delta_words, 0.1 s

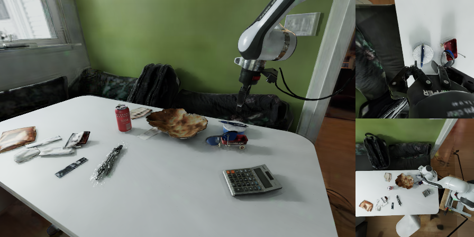R 266 305 735, -13 99 7, -50 0 -87, 52. Camera 427, -1 43 90, 100 3 0

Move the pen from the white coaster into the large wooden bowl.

R down 3 tipaway 0 open 1
